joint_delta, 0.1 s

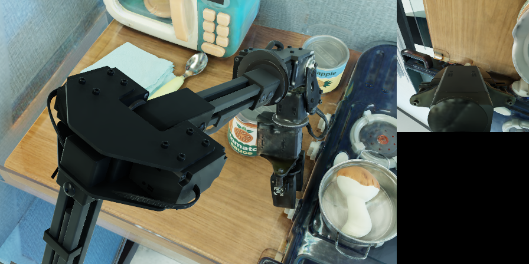R joints -12 25 3 -20 80 -102, 308 -123 52, -42 -28 -87, 89 6 -45, 32. Camera 33 -148 594, 46 25 -85, 48 -88 0

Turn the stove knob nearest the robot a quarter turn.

R499501500494499509501
